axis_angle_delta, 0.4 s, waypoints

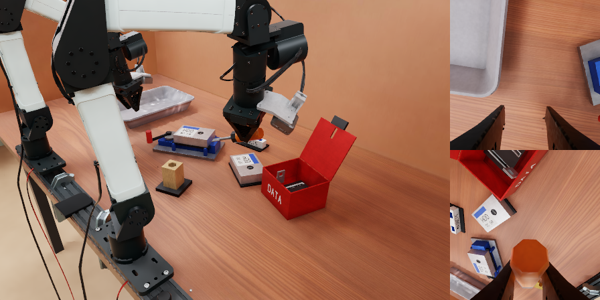R 272 -291 216, 22 19 -96, -89 -35 -28, 24. L 301 238 111, 21 -1 -98, 14 -99 4, 35. Camera -183 -695 521, 60 62 -50, 72 -70 0

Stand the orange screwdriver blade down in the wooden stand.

right position: -2.7 6.8 0.8; rotation: -0.71 -0.55 0.43 28.9; gripper: 0.0
left position: 0.0 0.0 0.0; gripper: 3.4
